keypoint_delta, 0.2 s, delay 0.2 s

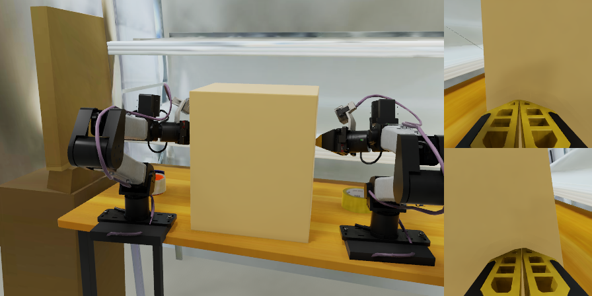R 267 249 1095, -84 15 51, 53 33 78, 0. L -43 242 1168, 96 9 26, 28 -18 -94, 0. Camera 461, 0 24 97, 100 -1 0

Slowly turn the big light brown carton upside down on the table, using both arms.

R495466498494496489492495491 L505470493504495485506493486
